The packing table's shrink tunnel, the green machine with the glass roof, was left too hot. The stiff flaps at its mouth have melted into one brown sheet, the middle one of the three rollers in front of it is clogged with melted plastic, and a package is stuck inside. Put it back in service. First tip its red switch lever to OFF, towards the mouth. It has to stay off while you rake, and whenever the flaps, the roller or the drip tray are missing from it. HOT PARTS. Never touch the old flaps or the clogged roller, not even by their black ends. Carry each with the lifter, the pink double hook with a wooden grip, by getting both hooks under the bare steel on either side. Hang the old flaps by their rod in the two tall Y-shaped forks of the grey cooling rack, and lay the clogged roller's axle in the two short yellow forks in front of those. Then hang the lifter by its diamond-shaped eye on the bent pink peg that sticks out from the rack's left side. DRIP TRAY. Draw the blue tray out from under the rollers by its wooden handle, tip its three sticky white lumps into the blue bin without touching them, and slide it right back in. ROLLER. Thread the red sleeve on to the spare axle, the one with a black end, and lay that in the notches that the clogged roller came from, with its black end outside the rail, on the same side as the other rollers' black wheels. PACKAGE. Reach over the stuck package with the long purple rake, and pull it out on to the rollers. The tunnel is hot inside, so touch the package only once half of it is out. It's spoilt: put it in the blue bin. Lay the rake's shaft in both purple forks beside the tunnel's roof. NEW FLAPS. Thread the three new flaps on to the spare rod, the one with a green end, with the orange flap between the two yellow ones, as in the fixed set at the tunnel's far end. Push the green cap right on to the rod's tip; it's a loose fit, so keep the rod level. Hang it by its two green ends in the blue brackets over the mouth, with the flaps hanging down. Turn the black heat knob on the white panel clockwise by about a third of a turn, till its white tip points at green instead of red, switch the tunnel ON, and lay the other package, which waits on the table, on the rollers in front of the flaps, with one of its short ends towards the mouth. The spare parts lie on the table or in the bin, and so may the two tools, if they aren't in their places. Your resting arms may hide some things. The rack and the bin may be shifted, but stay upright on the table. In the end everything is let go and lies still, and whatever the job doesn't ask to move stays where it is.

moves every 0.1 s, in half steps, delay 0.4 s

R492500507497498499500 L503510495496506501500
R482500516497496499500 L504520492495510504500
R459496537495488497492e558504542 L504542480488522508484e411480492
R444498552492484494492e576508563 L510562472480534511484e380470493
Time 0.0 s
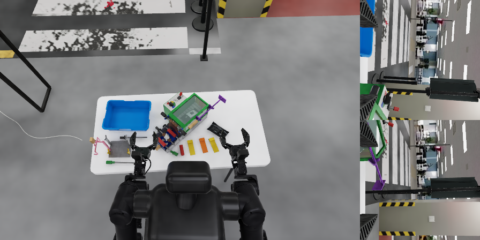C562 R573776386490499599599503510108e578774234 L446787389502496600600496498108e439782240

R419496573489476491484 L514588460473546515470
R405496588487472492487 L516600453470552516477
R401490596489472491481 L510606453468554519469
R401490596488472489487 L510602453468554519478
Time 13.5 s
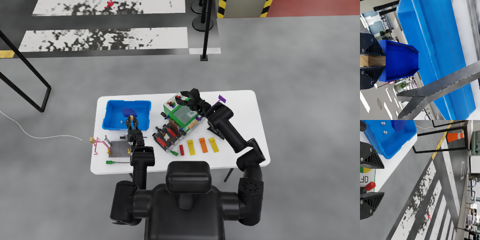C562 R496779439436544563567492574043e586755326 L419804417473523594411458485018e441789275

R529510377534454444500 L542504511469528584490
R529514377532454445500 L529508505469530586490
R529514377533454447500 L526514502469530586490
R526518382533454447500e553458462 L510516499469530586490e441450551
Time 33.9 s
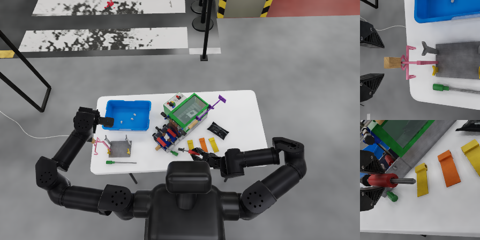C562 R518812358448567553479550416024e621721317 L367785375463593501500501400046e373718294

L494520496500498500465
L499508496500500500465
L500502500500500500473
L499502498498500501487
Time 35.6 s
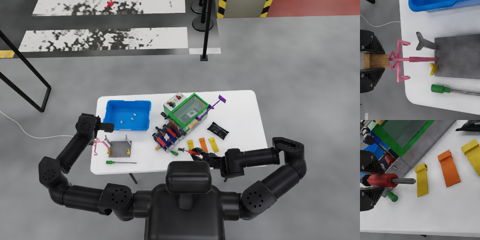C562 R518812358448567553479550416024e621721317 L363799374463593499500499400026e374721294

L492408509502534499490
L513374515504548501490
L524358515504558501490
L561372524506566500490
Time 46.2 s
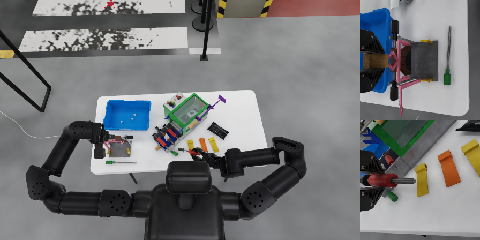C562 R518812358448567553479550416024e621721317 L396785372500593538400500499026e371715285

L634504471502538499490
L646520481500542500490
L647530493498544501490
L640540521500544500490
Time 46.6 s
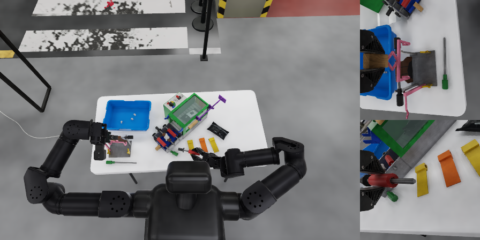C562 R518812358448567553479550416024e621721317 L407774367503592538400500509026e371714286

L629548539500544500490e551532616
L618554558498540501490e567544621
L614558570497538497490
L594550568499532498490
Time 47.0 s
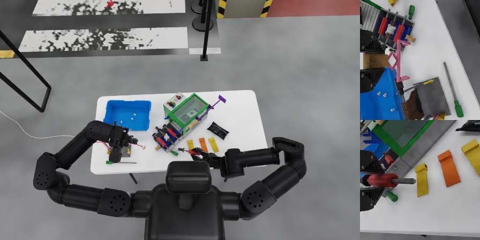C562 R518812358448567553479550416024e621721317 L435778366514592536407500537026e375715298

L580542558500528500490
L555526539498518501490
L535516524497510499490
L513506515
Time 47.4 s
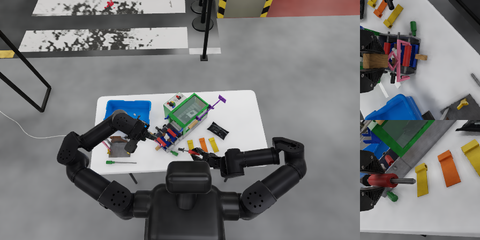C562 R518812358448567553479550416024e621721317 L457788377523592531421500561026e387720319

L503500503
hold
hold
L500510500
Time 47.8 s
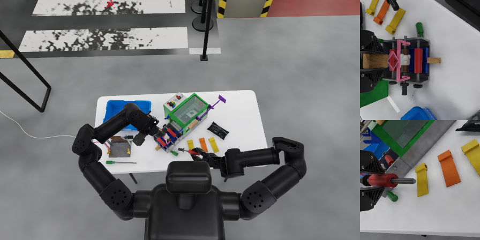C562 R518812358448567553479550416024e621721317 L470795385528592526430500572026e398724330

L500524500
L500544500499500503490
L501554497
L512544504
L519530513e522498516
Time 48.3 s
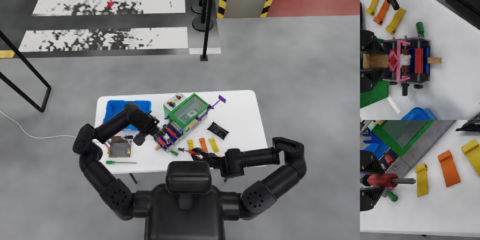C562 R518812358448567553479550416024e621721317 L470796386528592527430500572026e398725330

L523502520e524484522
L513484521
L509466514
L502462506
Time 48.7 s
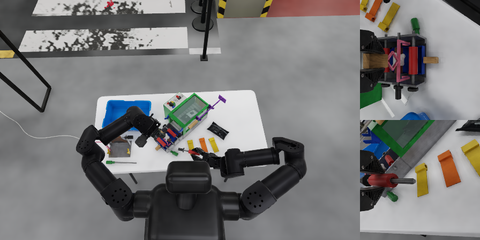C562 R518812358448567553479550416024e621721317 L470804386527593526430500572026e400729330

L499458504
L500456506
L501446502e499460504
L501438496503496501490e494454502
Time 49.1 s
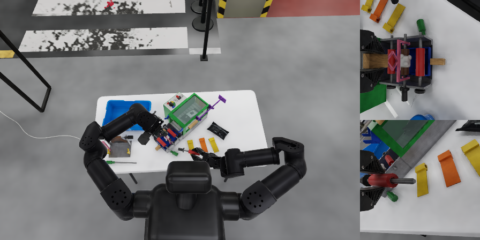C562 R518812358448567553479550416024e621721317 L474802389527593525431501572026e403725334

L491458461503488501490
L488484426503482501490
L469502401499478503490
L457504396498474501490
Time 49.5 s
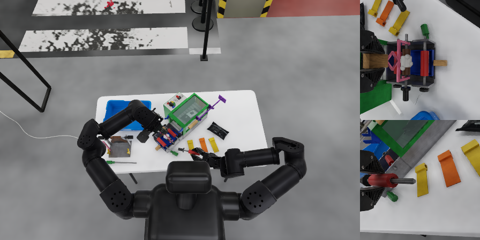C562 R518812358448567553479550416024e621721317 L475793388527593525430501572026e402721333

L426506417500474500490
L408506433500476500490
L394502449500474500490
L396500452500474500490
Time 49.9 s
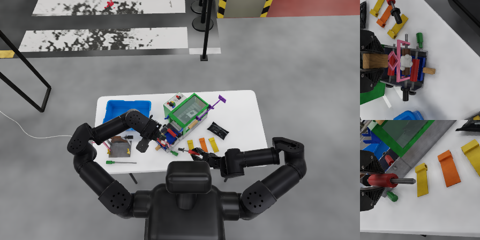C562 R518812358448567553479550416024e621721317 L470789374522593530420500560026e393718326

L394500459500474500490
L393500462500474500490
L388500474501474502490
L387500483501474502490
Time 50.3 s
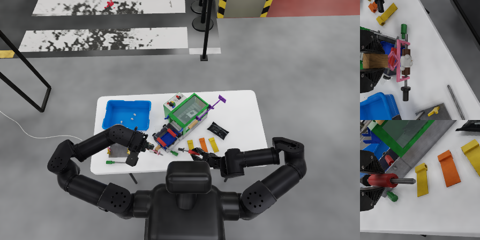C562 R518812358448567553479550416024e621721317 L451790361516593533410500544026e379718306

L386500500500472500490
L382500514502470499490
L384500526503472501490
L385500529501474502490e499482477
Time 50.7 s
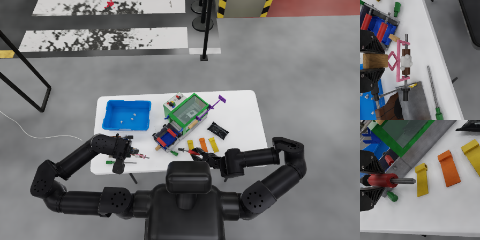C562 R518812358448567553479550416024e621721317 L429791354510593535404500527026e371716285

L414510539502480499490e499488504
L436524542501484502490
L472528537500492500490
L490524528
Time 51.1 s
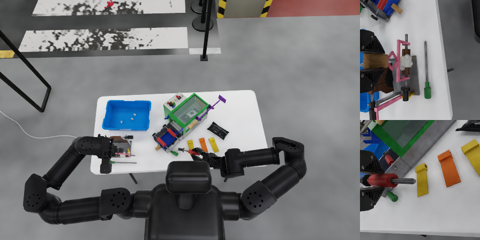C562 R518812358448567553479550416024e621721317 L406792357503593536400500508026e370715274

L498514513
L499504503
hold
hold
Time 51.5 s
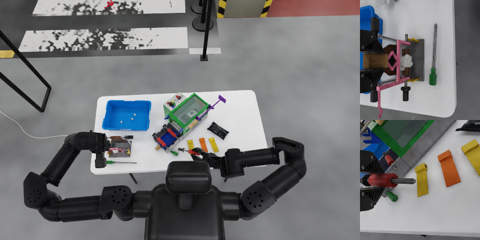C562 R518812358448567553479550416024e621721317 L396796365499593537400500499026e370714277

L502514499
L504526501503500501490
L505534496
L505534496
L503534497
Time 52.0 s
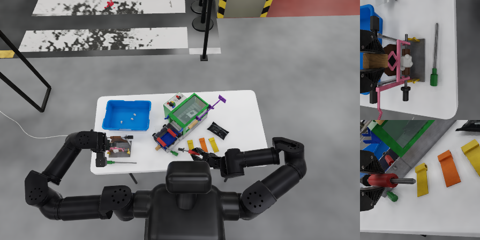C562 R518812358448567553479550416024e621721317 L395797366499593537400500499026e370715278

L503532497
R492492507498504501490 L501528497
R484486514496506501490 L501524497
R460468532492510503490 L501514497
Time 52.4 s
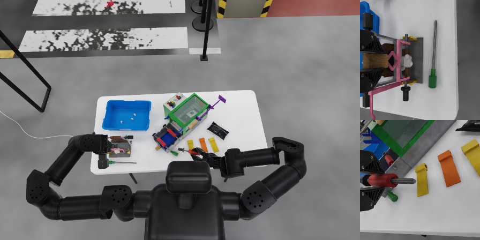C562 R518812358448567553479550416024e621721317 L396803366499592539400499499026e370715278

R448456547489514504490 L501506497
R432438562492516507490
R431438565490520508490
R423446568488520508490
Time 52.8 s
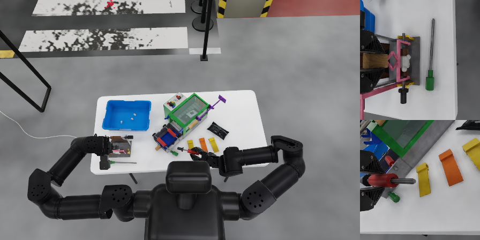C562 R516811359450569552476546415024e619721320 L396808366499592538400499499026e370716279

R422456570488520508490
R421474573488520508490
R418488571489520510490e420520539
R418496571489520510490e418526533
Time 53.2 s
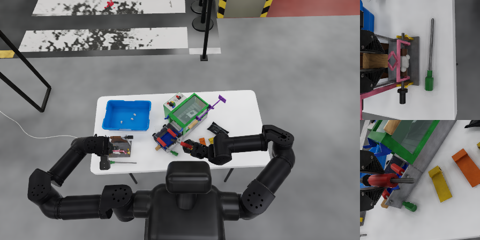C562 R506802367453572551465538414024e609718329 L396808366499592538400499499026e370716279

R418502565487520511490
R423518561487522511490
R430538555485524513490
R458572533485522511490
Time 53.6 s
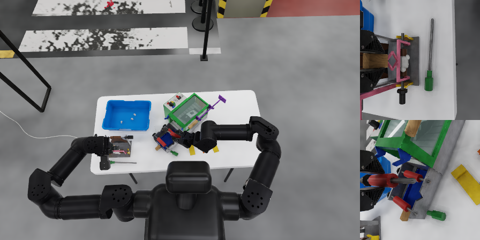C562 R490797380456574551451527417024e594719339 L396808366499592538400499499026e370716279

R480594515485520511490
R494594502490514508490
R497582497493508504490
R499558496
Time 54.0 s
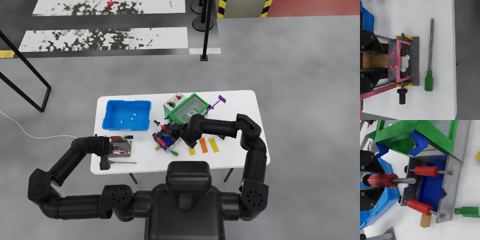C562 R474802394458576550436514425024e578725343 L396808366499592538400499499026e370716279

R501542497
R500520500
R497508499
Re499510496
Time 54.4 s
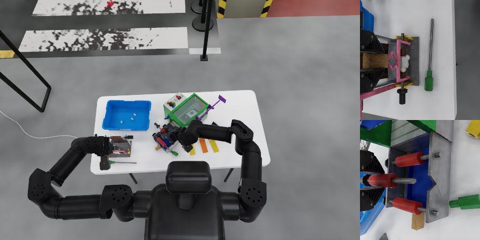C562 R472818395458576549429506430024e574735341 L396808366499592538400499499026e370716279

hold
hold
hold
hold
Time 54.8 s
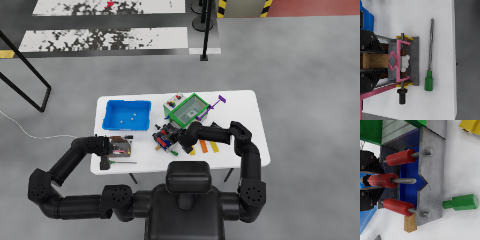C562 R473822395458577549429505430024e573737341 L396808366499592538400499499026e370716279

hold
hold
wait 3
R498512501 L498500488
R499524503503502501490 L496500476
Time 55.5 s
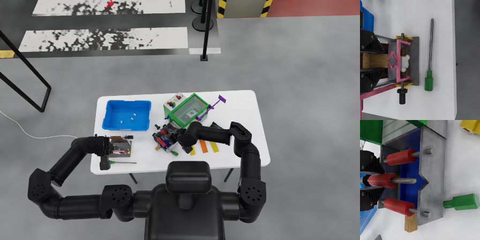C562 R472822395458577549429505430024e573738340 L396808366499592538400499499026e370716279

R498532501 L495494460
R501536496 L497488453
R499526496 L500454462
R499522496 L502424474501498497490
R499512498501500502514 L484396501504484499490
R499506498501500502511 L466390511504472501490
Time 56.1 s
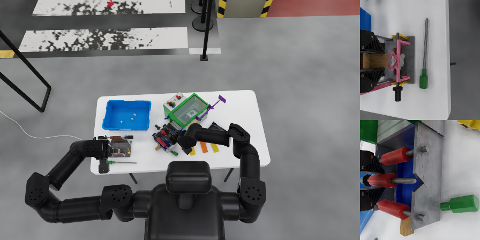C562 R472826396458576550428506431024e572740339 L395808360499592538400499499026e370714274

R501502497500498500509 L447380530504454501490
R501502496 L434376537503440501490
L419386548504434501490e500486525
L409400549504432499490e499490534
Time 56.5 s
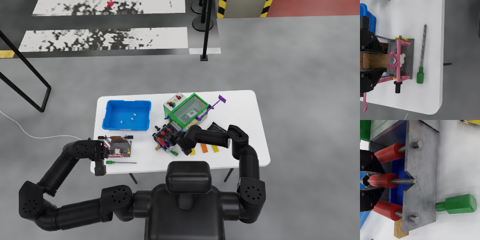C562 R472829396458575551428506431028e571742339 L394793355497593537400500491026e370711267

L391438553502430499490
L383468560502432499490
L395518552501430497490
L409552545501426497490
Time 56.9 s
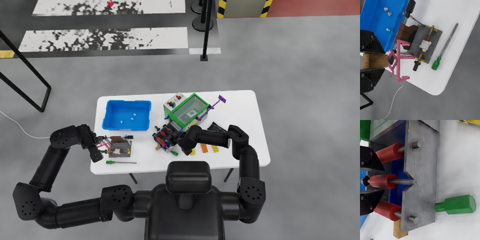C562 R472829396458575550428506431034e571742339 L382773360483592534410499457026e370710269

L446598520497430499490
L477626508497434499490
L493622498498448501490
L499606496498456501490
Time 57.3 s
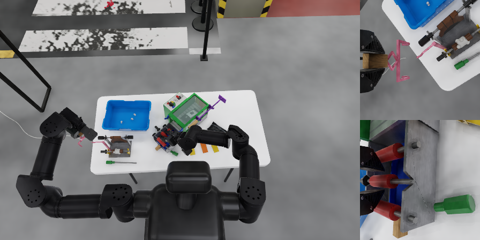C562 R472829395457575550428506431034e571742339 L360766372468592523442501418026e371712281

Re501510496 L497570497498470501490
Re501510496 L499544498499482498490
L496516501502492499490
L498506501
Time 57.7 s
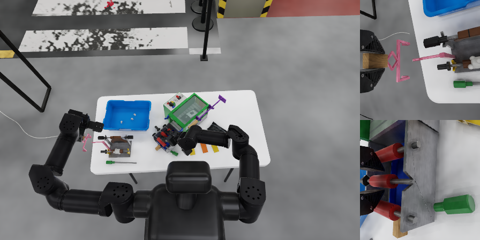C562 R472829395457575550428506430034e571742339 L353789375462592504490500401026e372719290

hold
hold
R506490494 L508500499
R512480485 L519500500
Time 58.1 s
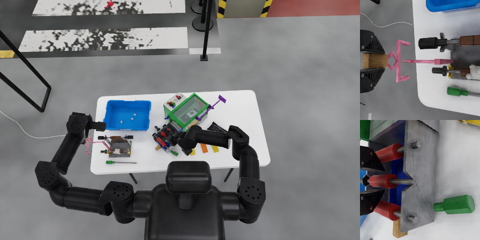C562 R472829395457575550428506430034e572743338 L352797374462592500501500400026e373722293

R508450480 L532500500
R501424478 L538498500
R489420472498502501500 L544500500
R482434464495504497500 L542502501
R497464427487508494505 L527510499
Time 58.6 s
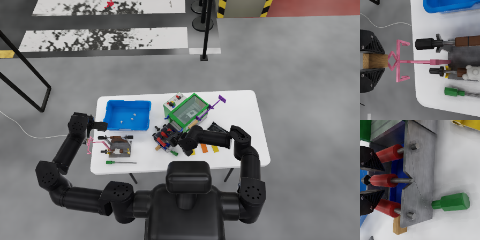C562 R474827393458576550428506430034e574742338 L355797374462592500501500400026e373723293

R515486398482512491505 L513516500
R562508408475514489508 L502518499
R597514436475516489506 L502516499
R631516476477520487508e579504472 L500508500500500500524
